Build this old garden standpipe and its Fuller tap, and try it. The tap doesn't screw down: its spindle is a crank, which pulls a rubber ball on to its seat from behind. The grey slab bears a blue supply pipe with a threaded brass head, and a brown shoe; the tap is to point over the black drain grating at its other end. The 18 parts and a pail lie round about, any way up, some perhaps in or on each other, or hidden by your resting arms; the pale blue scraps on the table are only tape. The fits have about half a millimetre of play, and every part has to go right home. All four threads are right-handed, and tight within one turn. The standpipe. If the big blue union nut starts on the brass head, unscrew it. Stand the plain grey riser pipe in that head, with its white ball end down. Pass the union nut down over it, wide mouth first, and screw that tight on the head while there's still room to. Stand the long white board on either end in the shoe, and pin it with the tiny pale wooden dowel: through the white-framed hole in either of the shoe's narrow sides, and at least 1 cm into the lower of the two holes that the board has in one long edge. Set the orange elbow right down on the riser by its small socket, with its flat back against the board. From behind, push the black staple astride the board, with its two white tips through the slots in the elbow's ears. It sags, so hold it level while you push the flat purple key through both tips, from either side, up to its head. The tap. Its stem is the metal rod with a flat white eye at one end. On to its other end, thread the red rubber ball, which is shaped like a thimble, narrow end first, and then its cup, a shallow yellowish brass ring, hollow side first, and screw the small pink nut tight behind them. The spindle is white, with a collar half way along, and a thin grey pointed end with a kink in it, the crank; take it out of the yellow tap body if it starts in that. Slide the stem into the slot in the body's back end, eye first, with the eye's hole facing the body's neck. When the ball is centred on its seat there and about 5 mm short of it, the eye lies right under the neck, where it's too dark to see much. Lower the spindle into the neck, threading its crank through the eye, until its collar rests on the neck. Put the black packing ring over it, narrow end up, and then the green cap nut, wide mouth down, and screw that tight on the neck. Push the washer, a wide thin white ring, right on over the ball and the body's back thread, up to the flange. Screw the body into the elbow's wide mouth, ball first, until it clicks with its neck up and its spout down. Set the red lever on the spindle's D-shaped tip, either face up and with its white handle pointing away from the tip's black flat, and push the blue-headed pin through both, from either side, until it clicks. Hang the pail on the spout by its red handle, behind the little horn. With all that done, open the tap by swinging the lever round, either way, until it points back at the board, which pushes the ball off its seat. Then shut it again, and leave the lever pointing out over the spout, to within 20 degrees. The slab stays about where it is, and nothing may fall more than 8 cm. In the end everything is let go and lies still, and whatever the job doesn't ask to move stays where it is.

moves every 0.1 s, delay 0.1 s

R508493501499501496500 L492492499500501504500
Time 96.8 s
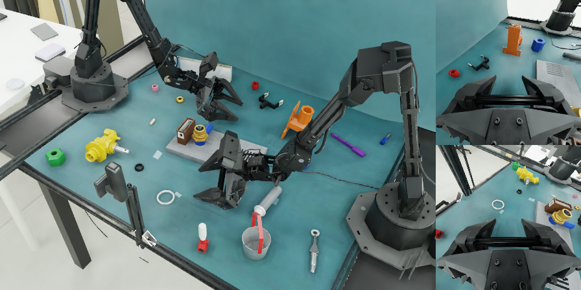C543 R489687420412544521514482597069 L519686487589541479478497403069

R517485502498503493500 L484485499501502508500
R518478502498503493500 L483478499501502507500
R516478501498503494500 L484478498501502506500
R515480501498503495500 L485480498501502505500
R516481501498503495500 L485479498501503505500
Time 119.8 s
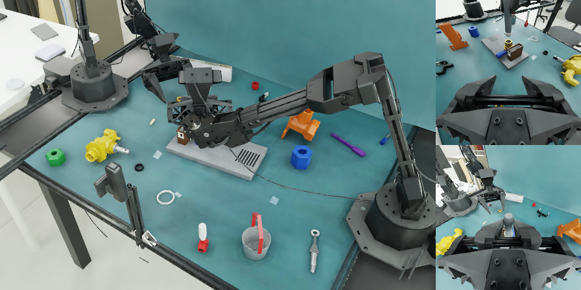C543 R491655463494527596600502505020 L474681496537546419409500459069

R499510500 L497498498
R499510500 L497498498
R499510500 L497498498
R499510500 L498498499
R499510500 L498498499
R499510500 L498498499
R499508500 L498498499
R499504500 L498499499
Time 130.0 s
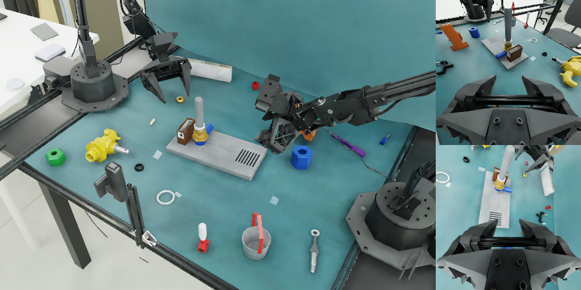C543 R529669448443565550537465586057 L473681495538544418409499458069

R517508496496492498500
R517508496496492498500
R517509496496491498500
R518509497496492499506
R518510496495492500506
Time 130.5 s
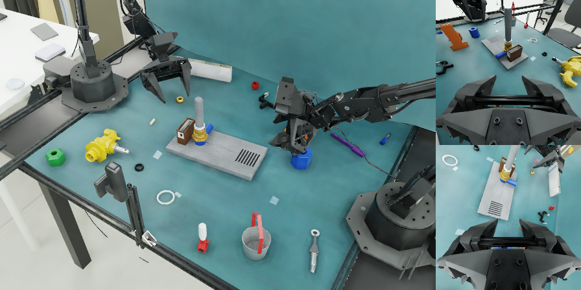C543 R538671447439569539521466592059 L473681495538544418409499458069

R518510496494493501505
R518509496494494501500
R519508496494494502500
R519509495494494502500
R518509495493494504500
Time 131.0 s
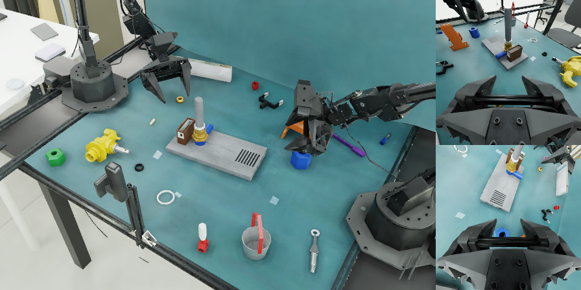C543 R546674446435570531511469594064 L473681495538544418409499458069

R517509495493495504500
R517509496492496505500
R516509495491496505500
R515509496491497507500
R515508495491497508500
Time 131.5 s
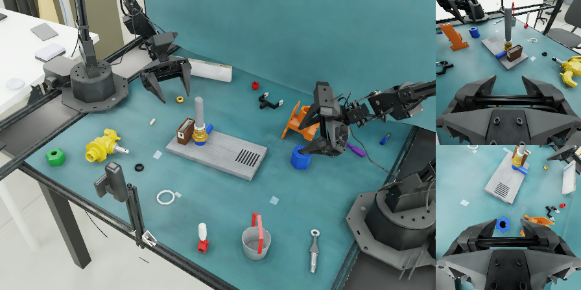C543 R555676445430568521504475597064 L473681495538544418409499458069

R515508496490498509500
R515507496489498511500
R515506496489499513500
R516505498489500514500
R516504500489501517500
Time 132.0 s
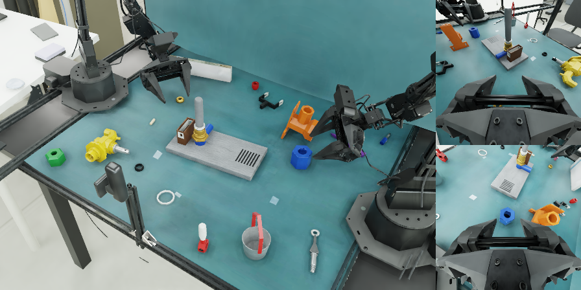C543 R563679443421561511503486599064 L473681495538544418409499458069

R515503501490501517500
R510502501492501515500
R505503502493501513500
R502505501493501513500
R501504502495501510500
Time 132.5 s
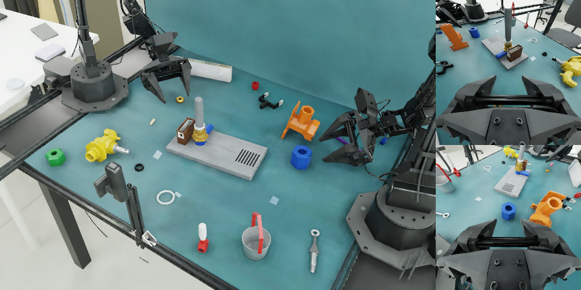C543 R569682442411546505504497600064 L473681495538544418409499458069

R497502502497502507500
R493501503498501504500
R490501502498501503500
R488502500498500503500
R489502500498501503500
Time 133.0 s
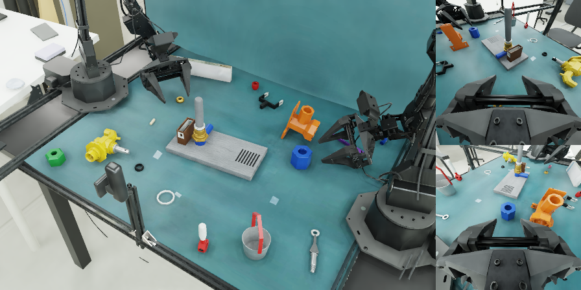C543 R569683443409542505505499600064 L473681495538544418409499458069

R492502500497501503500
R494501499497501503500
R495500498497501503500
R495500498498500503500
R495500498498500503500
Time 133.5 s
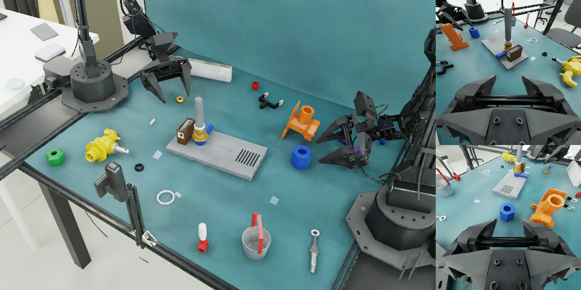C543 R568684444409541506506499600064 L473681495538544418409499458069

R495499498497500503500
R495499498497500502500
R495499498497500502500
R496499498498500503500
R496499499498501503500
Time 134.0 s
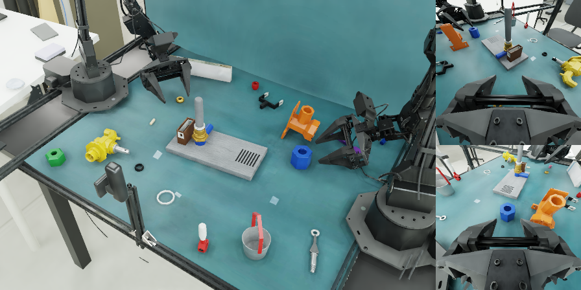C543 R567684443409542505505499600064 L473681495538544418409499458069

R496499498498501503500
R496499499497501503500
R496499499497501503500
R487501498497501503500
R480503497497501503500
R479504497497500503500
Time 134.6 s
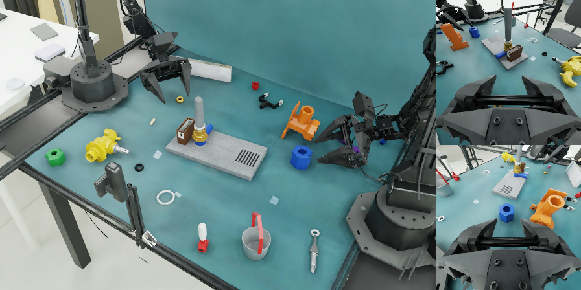C543 R565684444409541506506498600064 L473681495538544418409499458069

R481504496497501503500
R484504497497501503500
R485504496497501503500
R487504496497501502500
R488505496497500502500
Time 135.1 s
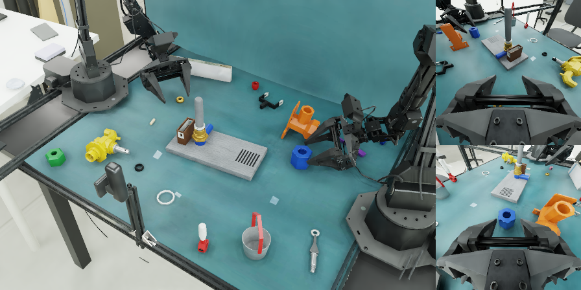C543 R560686444409541506506498600064 L473681495538544418409499458069

R488505496496500502500
R489506496496501502500
R490505497497501503500
R493503498497501503500
R495501497497500502500
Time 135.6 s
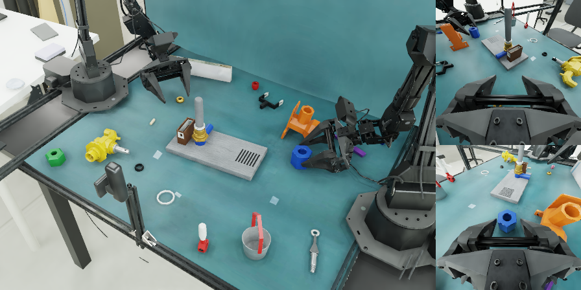C543 R557688444409541506506498600064 L473681495538544418409499458069

R496500497498500502500
R496500497498500502500
R496500497497501502500
R496500497497501502500
R496499497498501502500
R496500496497500502500
R496500496497500502500
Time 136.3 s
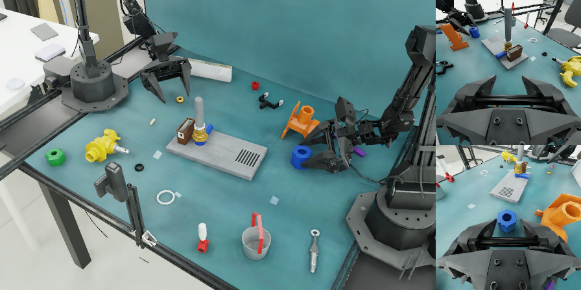C543 R557688444409541506506498600064 L473681495538544418409499458069

R496499497498500502500
R496499497498500502500
R496500497497500502500
R496499497498500502500
R494499496497500502500
R491498494497500502500
R492499495498501502500
R494498496498501503500
R498499497497501503500
R501500499497501502500
R500499499497501502500
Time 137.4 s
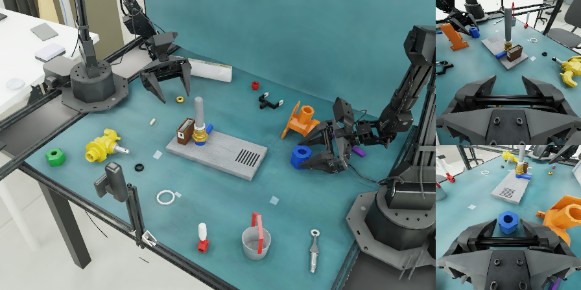C543 R556688443409541505505499600064 L473681495538544418409499458069

R499500499497501502500
R498499499497501503500
R498499499497501503500
R498499500498501502500
R498499500498501502500
R498499500498501502500
R498499500497502504500
R497499501495503505500
R497499501495503504500
R497498501497502503500
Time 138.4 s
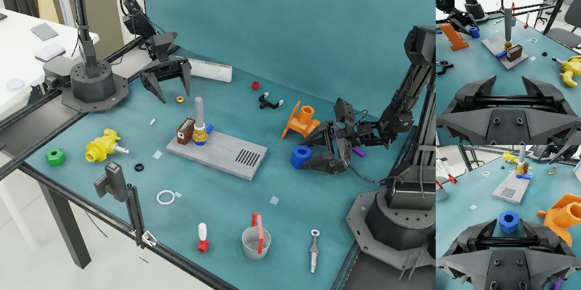C543 R556688443408540505506500600064 L473681495538544418409499458069

R497498501497502503500
R498499501497502503500
R498499500497502503500
R498499500498501503500
R498499500498501503500
R498499500497501502500
R498499500497501502500
R498499501498501502500
R498499501498502502500
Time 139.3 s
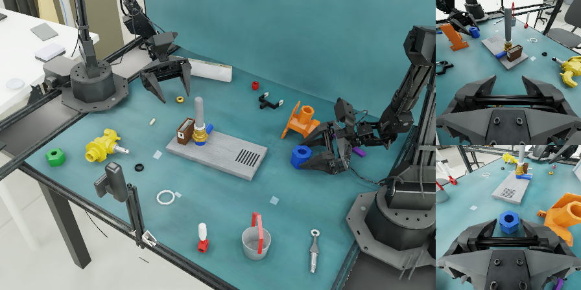C543 R556688443408539505506501600064 L473681495538544418409499458069

R498499501498502502500
R498499501498502502500
R498499501498501502460
R498499501498501502460
R498499500498501502460
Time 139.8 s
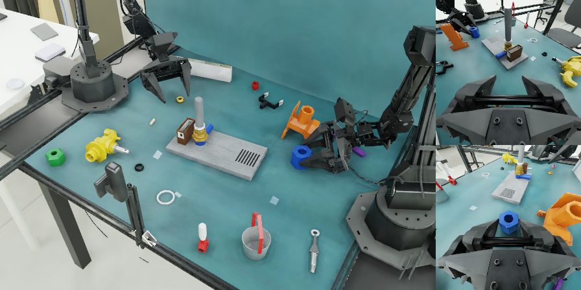C543 R556688443408539505506501600046 L473681495538544418409499458069

R498499500498501502460
R498499501498501502460
R498499500498501502460
R498499501498502502490
R498499501498502502490
R498499501498501502490
R498499501498501502490
R498499500498501502490
R498499500498501502490
R498499500498501502490
R498499500498501502490
R498499500498501502490
R498499500498501502490
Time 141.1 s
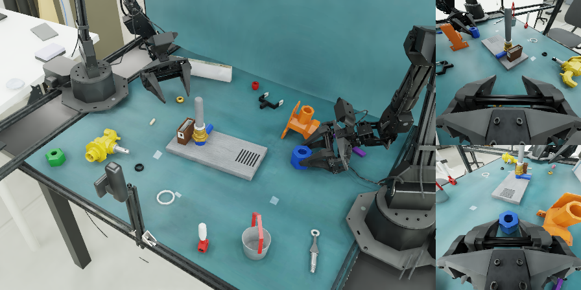C543 R556688443408539505507502600046 L473681495538544418409499458069

hold
hold
hold
hold
R499492500 L501491499496500498500
R500484500 L502482498492500496500
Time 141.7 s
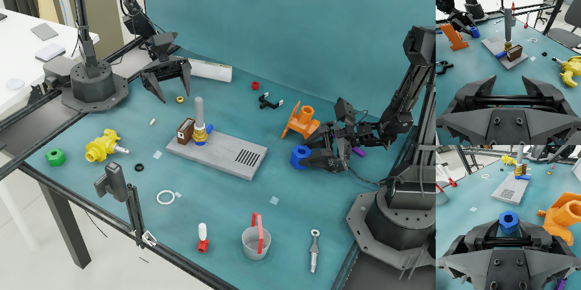C543 R556688443408538506508504600046 L473680495537543418409499458069

R498477501501498500490 L503474497488500494500
R496474500502497500490 L504470498487499492500
R490468502503494500490 L504473498489499493500
R485463503503491500490 L503478499491499494500
R484463504503490500490 L502483499492500495500
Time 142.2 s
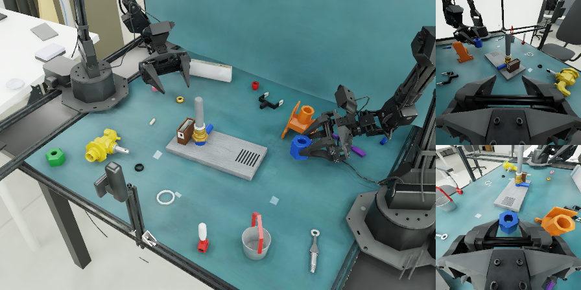C543 R553676444407538501503506600046 L474669494540526412409499458069

R483464504503491500490 L502489499495500497500
R481464505503491500490 L502495500
R482468505504492500490 L502498501
R484473506504493500490
R479473508503493501490
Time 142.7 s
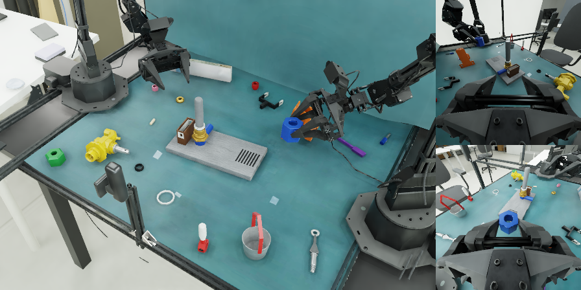C543 R546663445408538489491505599046 L474667493541521411409499458069

R473470509503492501490
R475473508504493501490
R474476508504493501490
R472478510504493501490
R471482510503493501490
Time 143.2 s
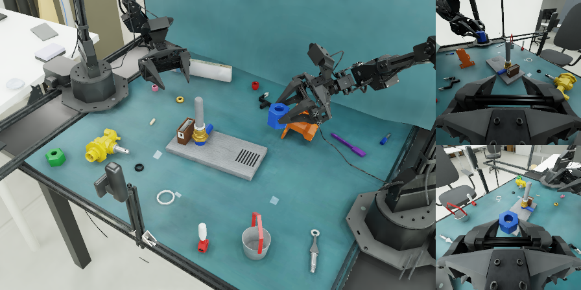C543 R536654448410538480480504598046 L474667494541521411409499458069

R472486509502494501490
R468487510502493501490
R462486512503492501490
R461486511503492501490
R460486511503492501490
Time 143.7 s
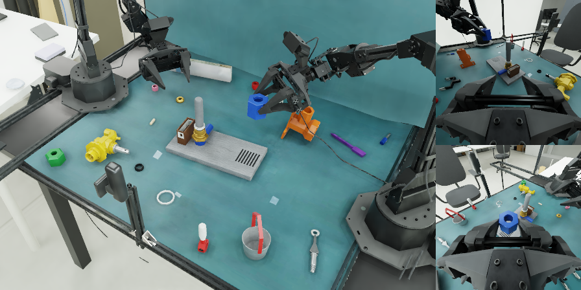C543 R522650451413538469469504595046 L474667494541521411409500458069

R459485512503492501490
R459484512503492502490
R461483510503493502490
R464482510503493502490
R468481509503493502490
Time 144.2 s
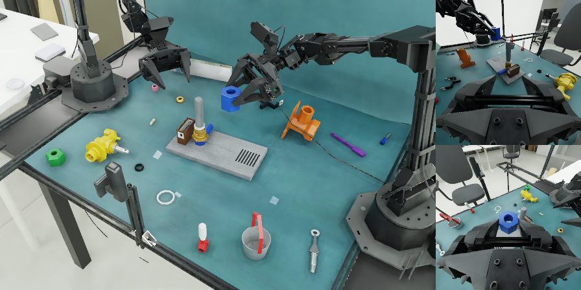C543 R508648454417538460458505591046 L474667494541521411409500458069

R471480508503494502490
R471477508503494502490
R471476508503494503490
R473476507503495503490
R478479505503496503490
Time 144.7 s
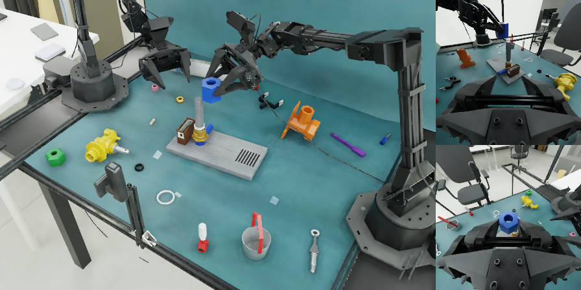C543 R496643458422539451449505586046 L474667494541521411409500458069

R481483504503497503490
R483486504503497503490
R486487503503498503490
R490490501503499503490
R494492501503500503490
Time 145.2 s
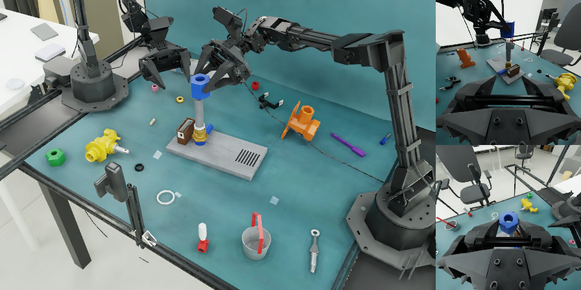C543 R491643459424539448445505583046 L474667494541521411409500458069

R495494501504501504490
R495494501504501504490
R495496500503500503490
R496494500502500503490
R496491499502501503490
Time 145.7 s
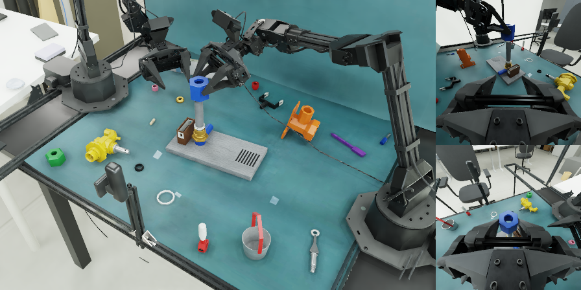C543 R490645460424539448445504583046 L474667494541521411409500458069

R496489499502501503490
R496489500502501503490
R496488500502501503490
R496488500502501503490
R496488499502500503490
R496488500502500503490
R496488500503501503490
R496488499503501503490
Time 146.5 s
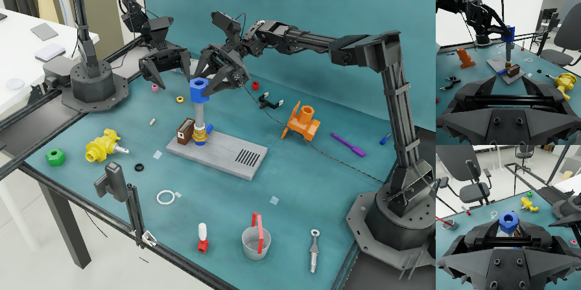C543 R490646460424539448445505583046 L474667494541521411409500458069

R496488500503501503490
R497487499502500503490
R496487500502500503490
R497493499499501504490
R497500500496502505490
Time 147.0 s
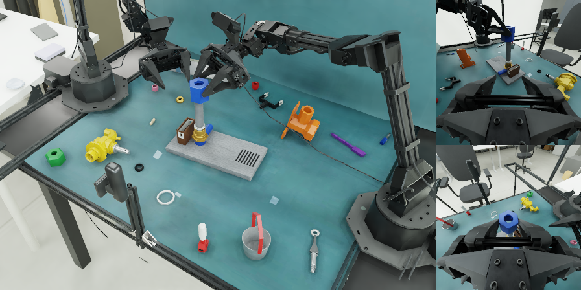C543 R490646459424539447445505583046 L474667494541521411409500458069

R497505501497502504490
R497506501499501503490
R498500502501501503490
R498499503502502503490
R498498503502502503490
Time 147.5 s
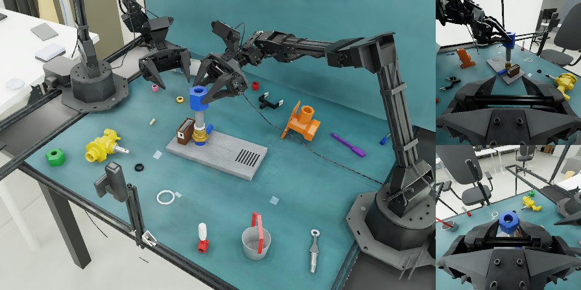C543 R490651459424535446445509583046 L474667494541521411409500458069

R498498503502502503490
R498497503502501503490
R498496503502501503490
R498497503502502503490
R498498503502502503490
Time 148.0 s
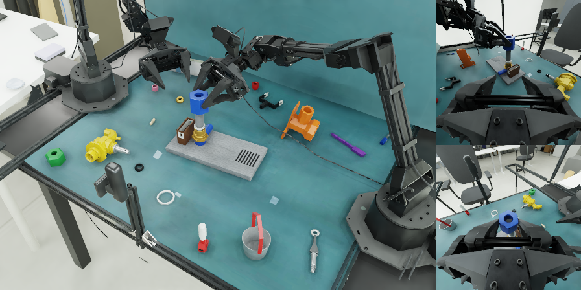C543 R490655459424535446445508583046 L475667494541521411409500458069

R498497503502502503490
R498494503502501503490
R498492503502501503490
R498490503502501503490
R498489503502501503490
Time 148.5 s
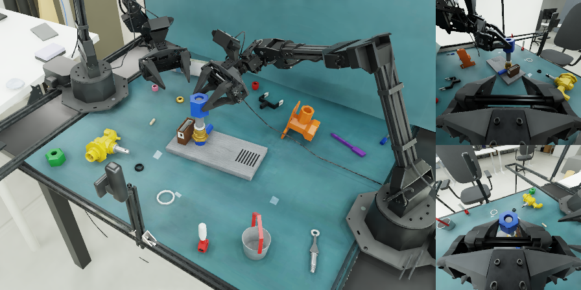C543 R490656458424535446445509583046 L475667494541521411409500458069

R497490504502502503490
R497490504502502503490
R498489504502502503490
R498489503502501503490
R498489503502501503490
R498489503502501503490
R498489504502501503490
R498489504502501503490
R498489503502501502490
R498489503502501502490
R498490504502501502490
R498490505506501504490
R498489507510501506490
R499490506508501505490
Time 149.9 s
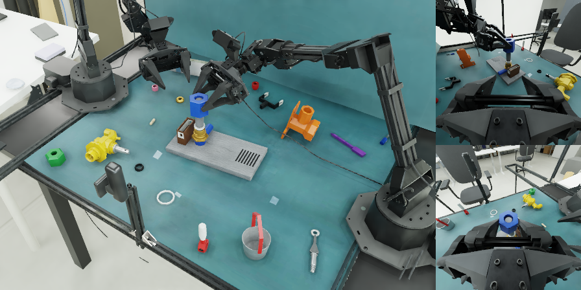C543 R490656459423535446445506583046 L475667494541521411409500458069

R499489504505501504490
R500488503503501503490
R500488503503502502490
R500488503503502502490
R500487502503501502490
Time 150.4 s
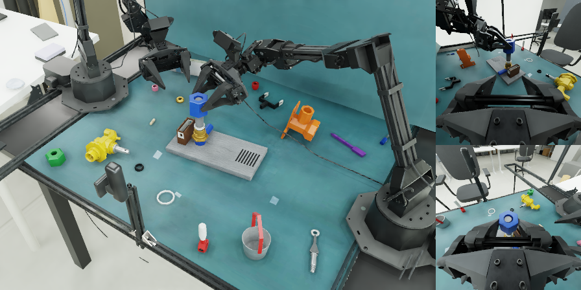C543 R489657459423535448445502583046 L475667494541521411409500458069

R500486502503501503490
R500487502503501503490
R500486502503501503490
R500486502502501502490
R500486502502501502490
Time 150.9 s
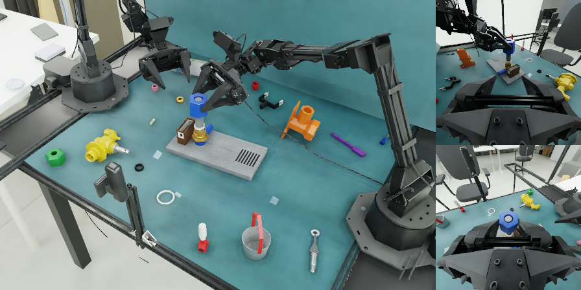C543 R490657459423535447444502583046 L475667494541521411409500458069

R500486502502501503490
R500486503503501503490
R500487502503501502490
R501487502502501502490
R501487502503501502490
R501486502503501502490
R501489502503501502490
R501492502503501502490
R500494503503501502490
R500496503502501502490
R500496503502501502490
R500495503
R500495503
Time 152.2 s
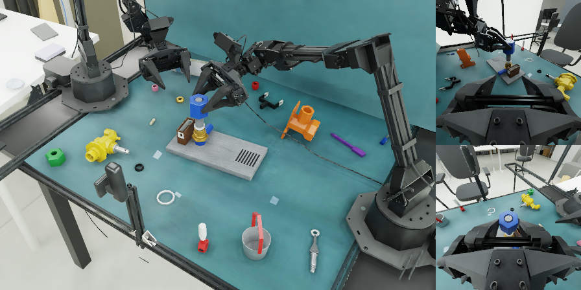C543 R490658459423536448444501583046 L475667494541521411409500458069

R500495503
R500495503
R500494503
R500494503
R500494503
R499494504
R499494504
R499493504502502502490
R499494504
R500494503
R500493503
R500493503
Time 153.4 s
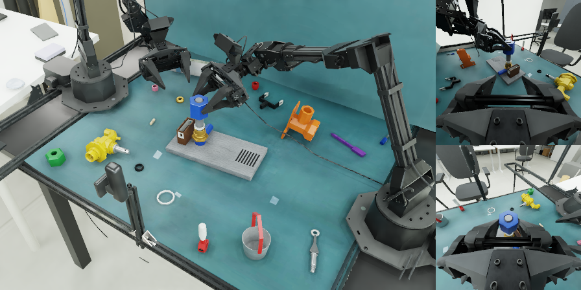C543 R490659459422536448444501583046 L475667494541521411409500458069

R500493503
R500493503
R499492505502502502490
R499492506502504502490
R500493505501503502490
R500491504502502502490
R500498502
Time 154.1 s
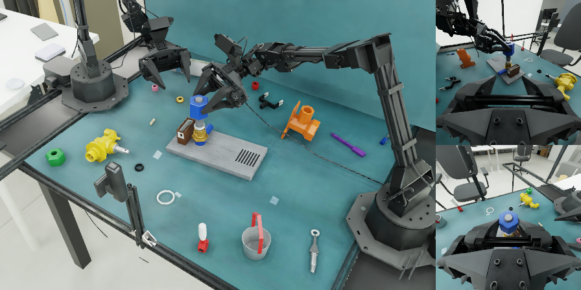C543 R490659460421535450446501584046 L475667494541521411409500458069

R500507502
R500512501
R499514501
R499512502
R499507502
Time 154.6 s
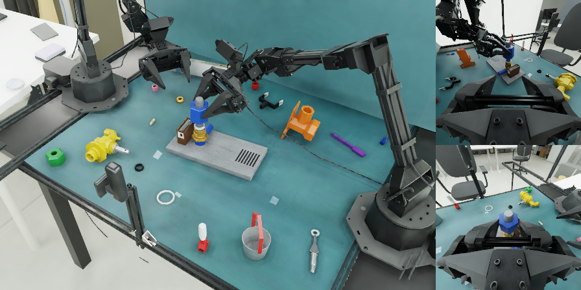C543 R490664460421535450447499585046 L475667494541521411409500458069

R500505501
R500505501
R500506501
R499507502
R499506502
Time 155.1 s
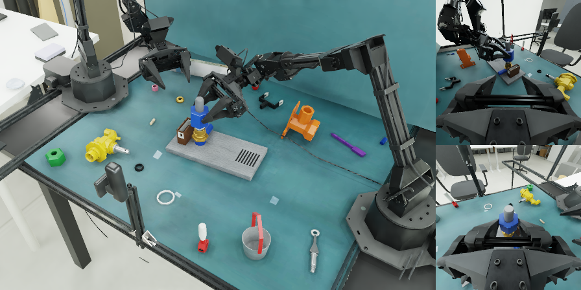C543 R490667460421535450447499585046 L475667494541521411409500458069

R499504502
hold
hold
hold
hold
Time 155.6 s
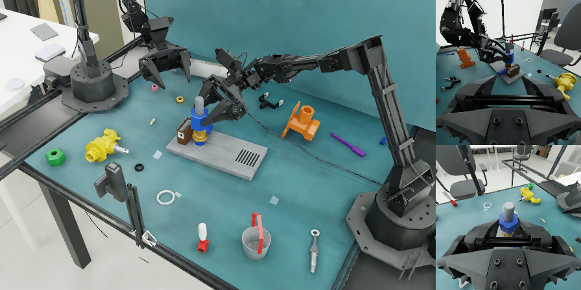C543 R490669460421535451447499585046 L475667494541521411409500458069

hold
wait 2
R500499499502500497490
R500499498503499495490
R500498499503499496490
R499495499502499498490
